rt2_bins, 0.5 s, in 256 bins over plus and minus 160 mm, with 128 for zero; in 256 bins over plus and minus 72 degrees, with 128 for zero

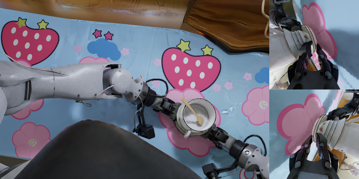R 362 -149 27, 7 86 -51, 4 51 86, 12. L 357 -44 26, 15 -85 -50, -9 49 -86, 12. Camera 185 10 1053, 15 10 -98, 55 -84 0

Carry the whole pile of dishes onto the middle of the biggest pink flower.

0 128 128 125 128 128 128 255 128 128 127 128 128 128 255
